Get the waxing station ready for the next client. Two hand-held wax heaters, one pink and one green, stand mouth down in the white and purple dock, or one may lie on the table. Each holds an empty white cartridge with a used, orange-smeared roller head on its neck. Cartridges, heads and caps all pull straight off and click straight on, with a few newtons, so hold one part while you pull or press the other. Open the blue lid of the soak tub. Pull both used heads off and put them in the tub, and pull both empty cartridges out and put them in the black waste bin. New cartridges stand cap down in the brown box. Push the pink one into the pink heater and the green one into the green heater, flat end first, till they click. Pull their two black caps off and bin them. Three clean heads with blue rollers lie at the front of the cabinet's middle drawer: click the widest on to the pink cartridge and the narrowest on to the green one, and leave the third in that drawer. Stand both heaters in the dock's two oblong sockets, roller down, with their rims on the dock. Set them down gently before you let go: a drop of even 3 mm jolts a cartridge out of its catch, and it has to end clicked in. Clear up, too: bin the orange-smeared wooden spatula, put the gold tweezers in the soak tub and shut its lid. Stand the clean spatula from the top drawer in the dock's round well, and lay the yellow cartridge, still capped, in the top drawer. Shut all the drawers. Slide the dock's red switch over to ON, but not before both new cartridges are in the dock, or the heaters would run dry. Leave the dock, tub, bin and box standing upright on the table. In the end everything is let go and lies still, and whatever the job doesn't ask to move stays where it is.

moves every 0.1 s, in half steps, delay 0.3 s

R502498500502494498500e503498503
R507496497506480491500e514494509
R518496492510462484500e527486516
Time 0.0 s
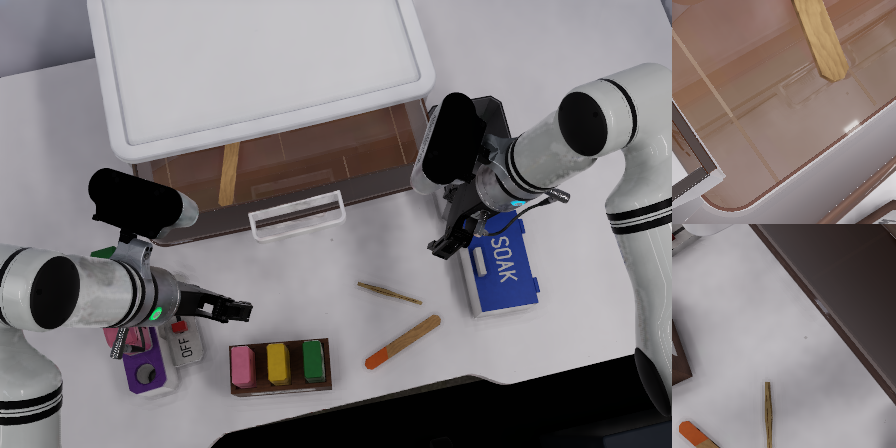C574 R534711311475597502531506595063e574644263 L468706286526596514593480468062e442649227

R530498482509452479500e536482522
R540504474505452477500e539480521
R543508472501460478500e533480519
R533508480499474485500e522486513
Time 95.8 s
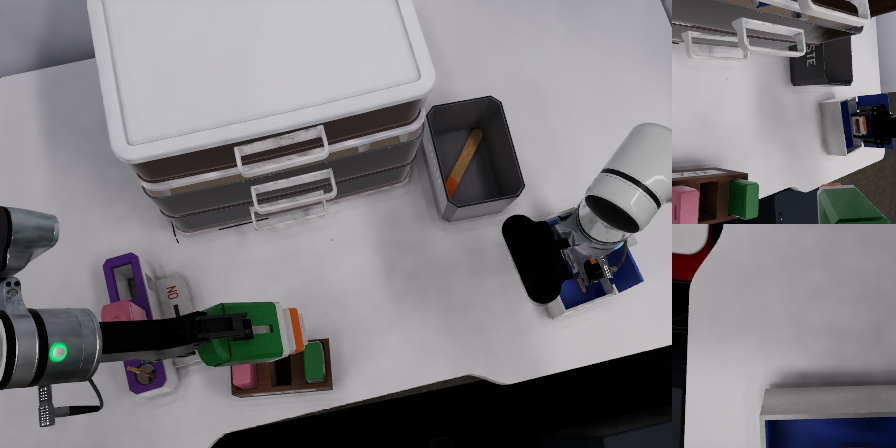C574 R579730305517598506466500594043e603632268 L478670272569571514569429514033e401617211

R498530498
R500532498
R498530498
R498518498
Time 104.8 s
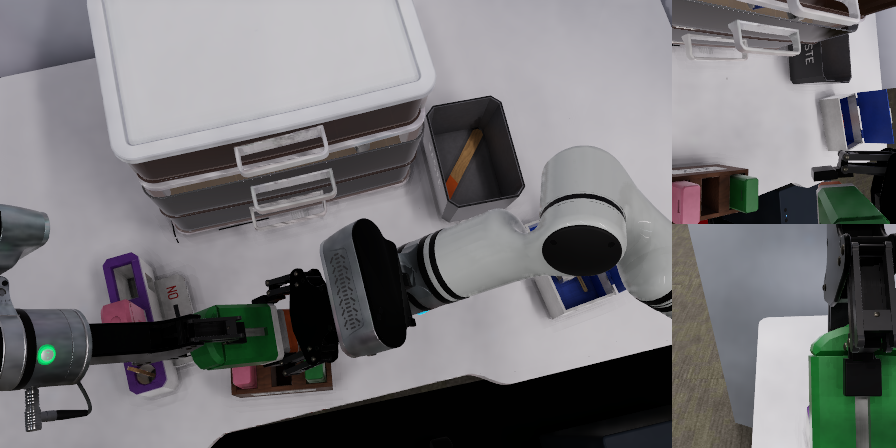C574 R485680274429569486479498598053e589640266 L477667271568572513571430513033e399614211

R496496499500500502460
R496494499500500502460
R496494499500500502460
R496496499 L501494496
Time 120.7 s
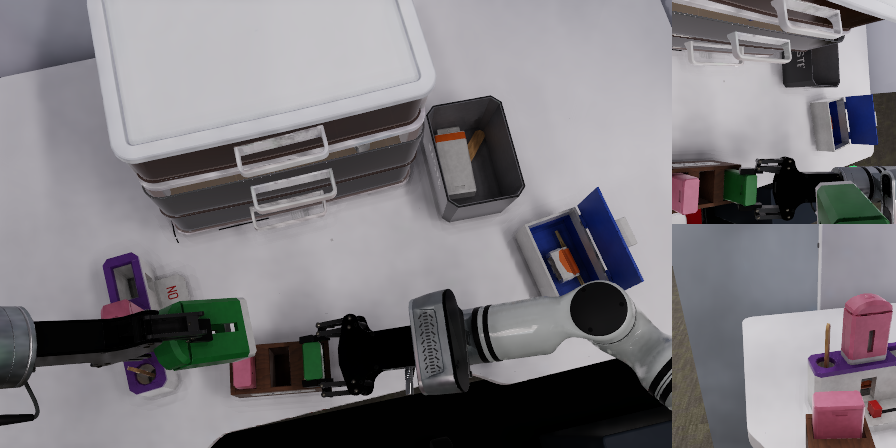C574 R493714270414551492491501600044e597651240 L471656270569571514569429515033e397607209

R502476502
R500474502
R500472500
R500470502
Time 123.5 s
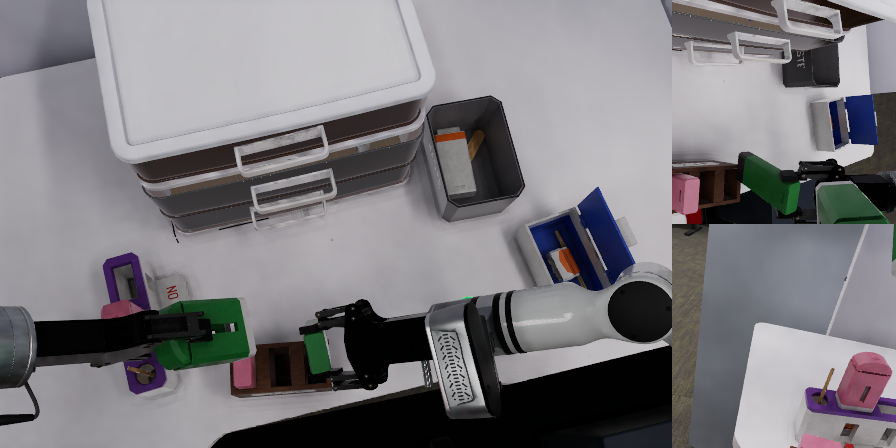C574 R495697271415552494475470592044e606646242 L471656270569571514569429515033e397607209

R514504503547474498490e496506479
R513502505547474498490e496506481
R515504507546476496490e496506481
R515504507542476495490e496506483
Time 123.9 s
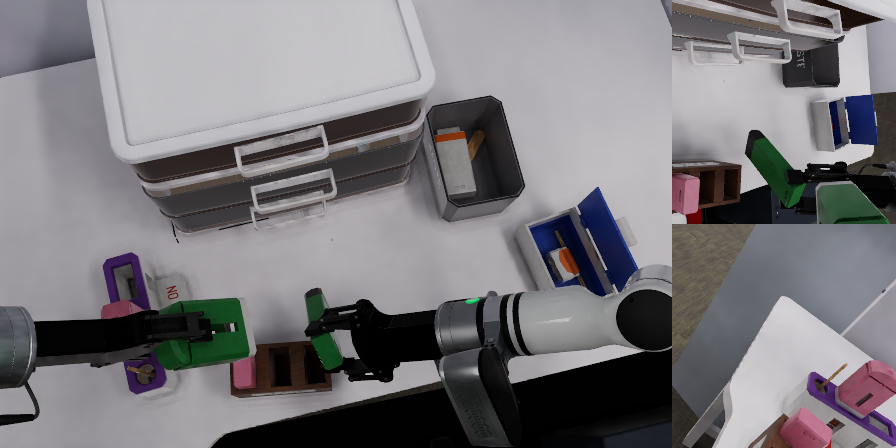C574 R498697272416555497458439568044e606647239 L471656270569571514569429515033e397607209

R515504507538478496490e497504485
R513504505531482497490e497504485
R511504504526486495490e497504487
R507502504519490496490e498502491
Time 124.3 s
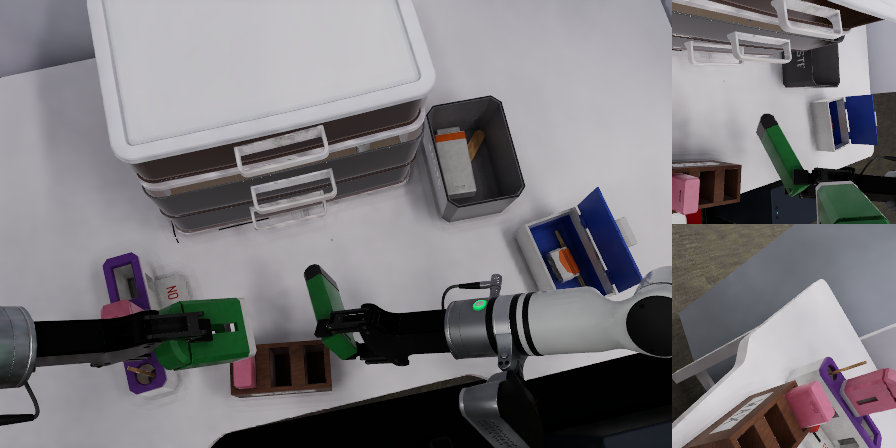C574 R501698274418558501446423535044e605648235 L471656270569571514569429515033e397607209

R504500501511494498490e499502494
Re499502496
hold
hold
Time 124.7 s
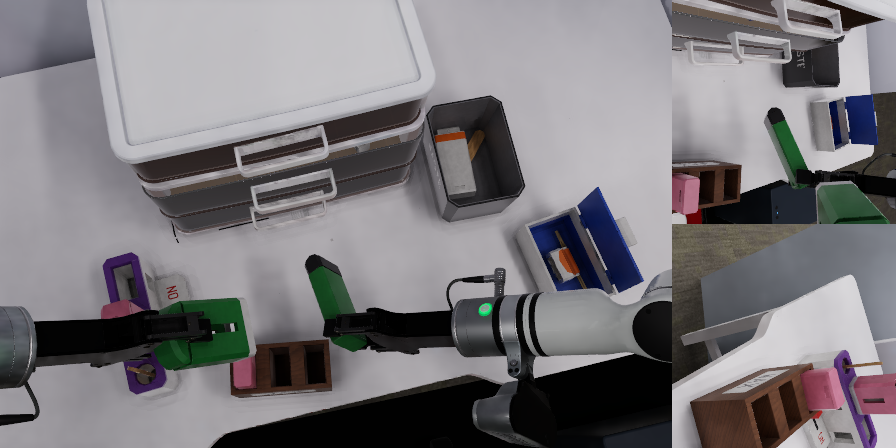C574 R503699276420560503441421516044e605648233 L471656270569571514569429515033e397607209

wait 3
R502502500502498500490e500500500
R505510503509494498490e500500498
R513524507516492493490e498500498
R518534510523486489490e498502498
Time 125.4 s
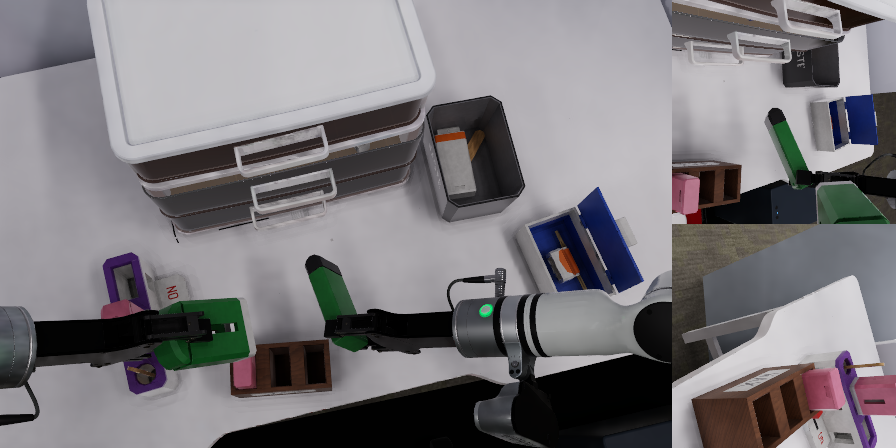C574 R503699276420560503441420514044e605649233 L471656270569571514569429515033e397607209

R522540513530482486490e498502498
R528546514534478483490e498502498
R532552515537474479490e497502495
R535556516540470478490e497502495
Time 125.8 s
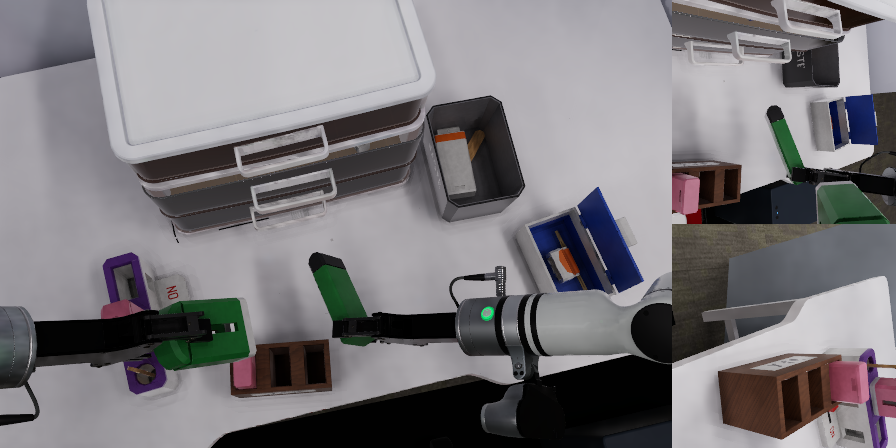C574 R506704277423564505436423497044e604649232 L471656270569571514569429515033e397607209

R537554516542466478490e497502495
R542554515540464476490e497502493
R542554513540464474490e497502493
R542550513538462475490e497502493
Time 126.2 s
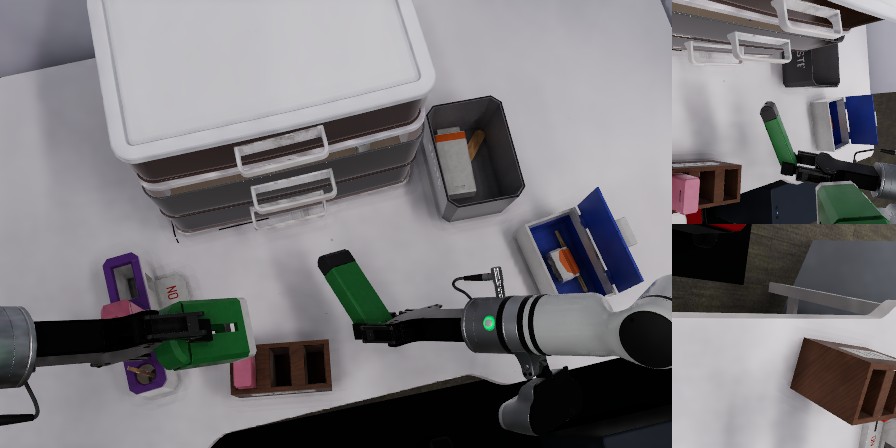C574 R513714281432572510431440461044e604649232 L471656270569571514569429515033e397607209

R542546513534462475490e497502495
R540542513532466476490e497502497
R535536508527466479490e497502495
R531532507523470480490e497502497
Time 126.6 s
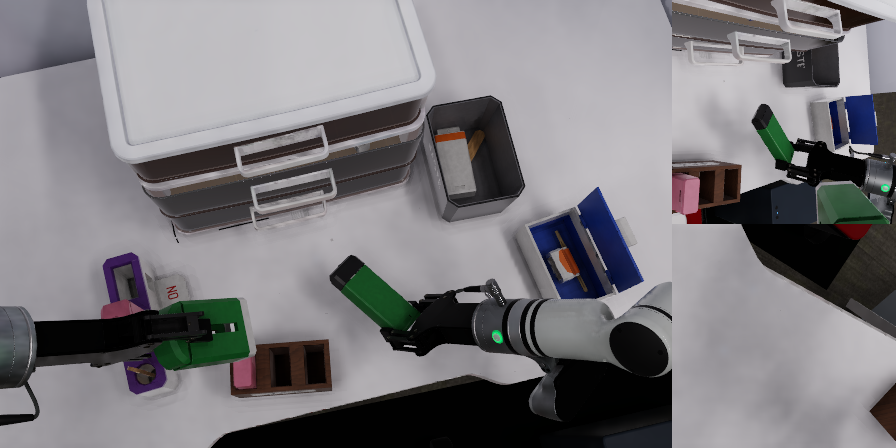C574 R522725284443581514439470427044e603650231 L471656270569571514569429515033e397607209

R525526505518476483490e498502498
R518518504513482488490e498500498
R512510503508490493490e500500498
R504504501e500500500
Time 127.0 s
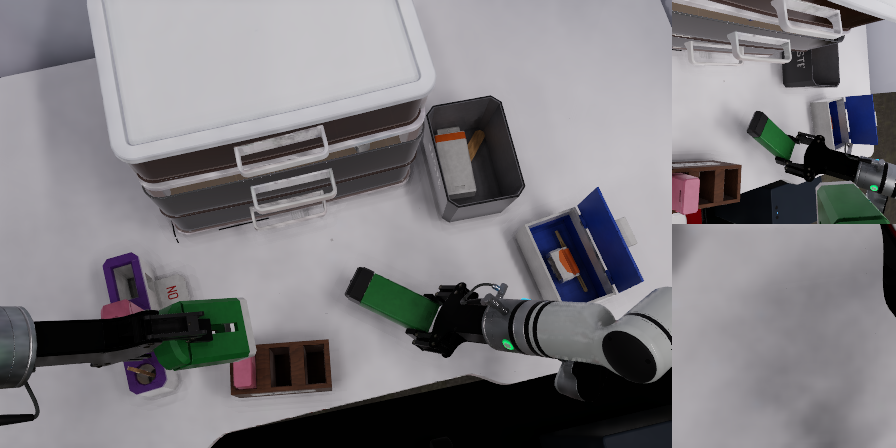C574 R529732286452586518456494410044e603650230 L471656270569571514569429515033e397607209

hold
hold
hold
hold
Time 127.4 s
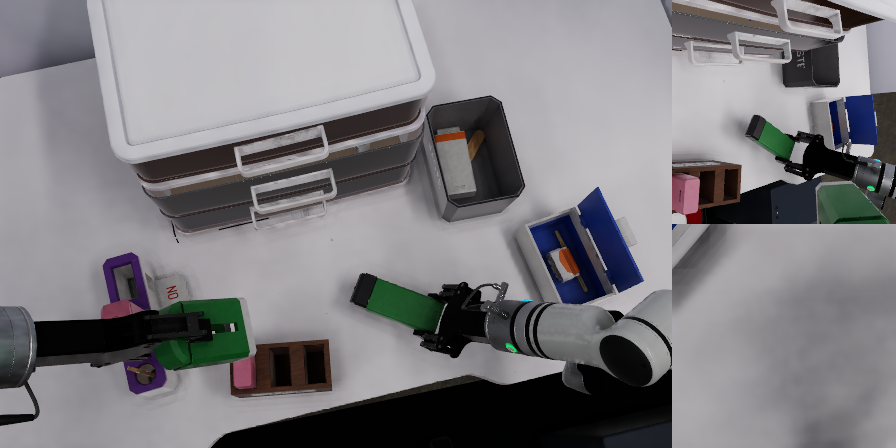C574 R531734286454587519462500407044e602650230 L471656270569571514569429515033e397607209

R502514498
R500526500502500502490
R498530498
R498528498501502504490
R498528500
R498524500499502504490
R496518499e504498511
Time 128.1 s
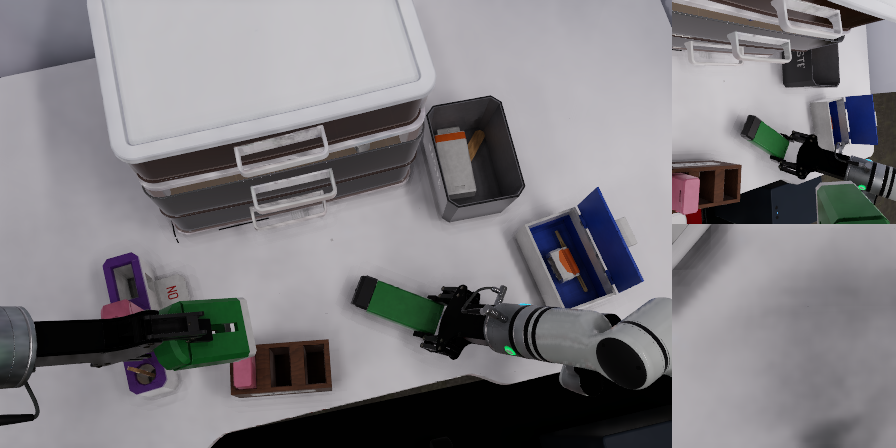C574 R532739286453586520463501407044e602650229 L471656270569571514569429515033e397607209

R498514502
R502506502502500500514
R500500502502500500514
R498500500500500500512
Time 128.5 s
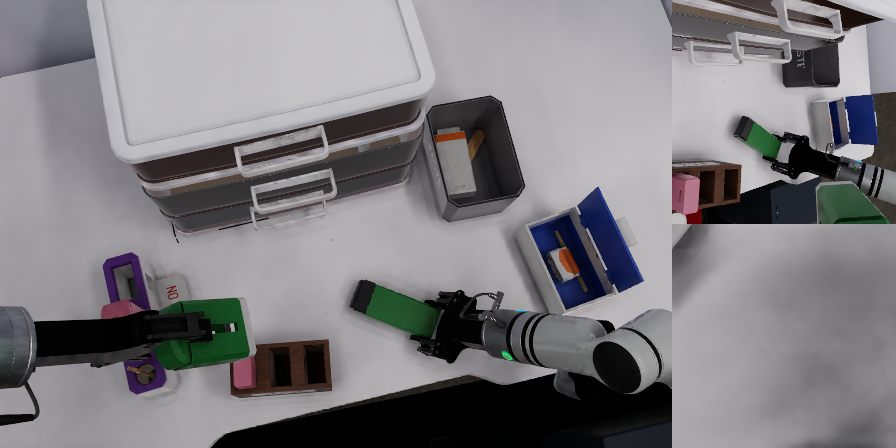C574 R531743286451585520462500408044e602650230 L471656270569571514569429515033e397607209

hold
hold
hold
hold
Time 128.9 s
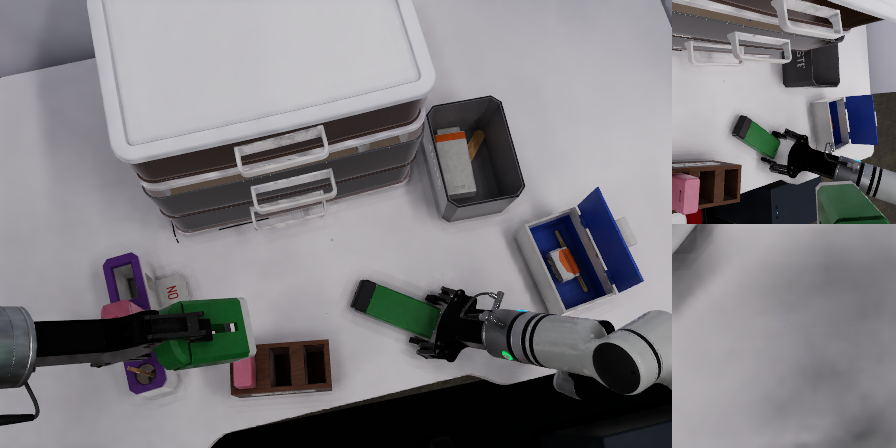C574 R531744286451585521462501408056e601650231 L471656270569571514569429515033e397607209

R491498504496500491500
R480494508492498482500
R478490509496496489500
R475492511498498489500
R480502508494500482500e466502552
R467498511492496480500e457498568
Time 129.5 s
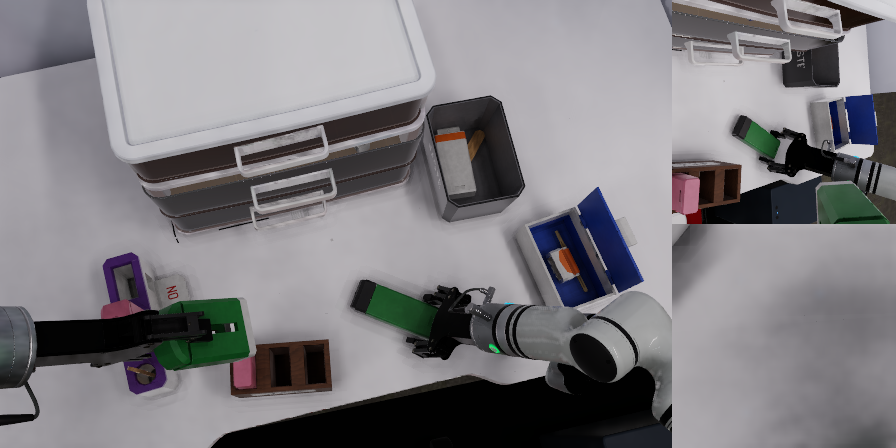C574 R530744287458589517462500408057e597652234 L471656270569571514569429515033e397607209

R481498512497496487500
R479496510497498487500
R482502508492500480500
R466496513492498480500e439478575
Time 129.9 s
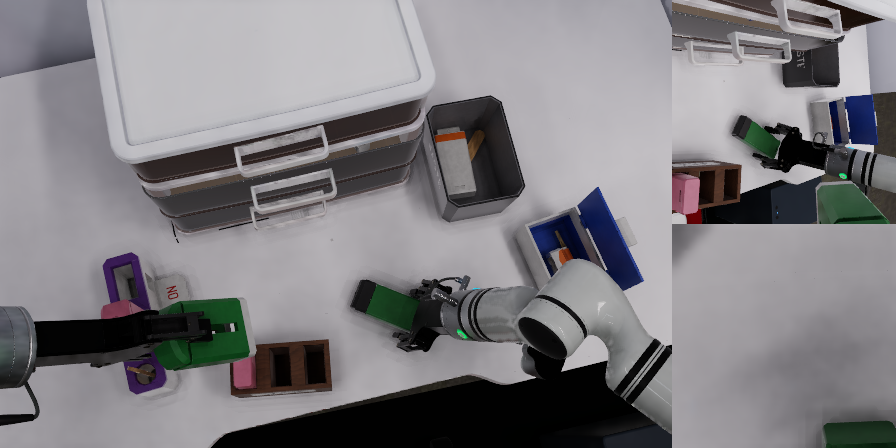C574 R525743289468594513462500408057e590652243 L471656270569571514569429515033e397607209

R476496507496498489500e467478558
R481496512497496487500
R485502513492498480500
R465496511492498480500
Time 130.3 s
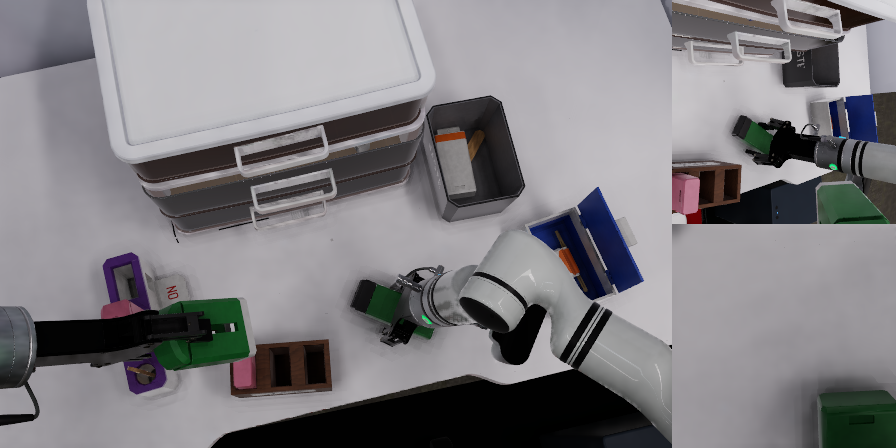C574 R521744290479598508461500408057e580650253 L471656270569571514569429515033e397607209

R474496507496498489500
R476500505496498489500e441464534
R482508506493500484500e413450532
R476500515496498489500
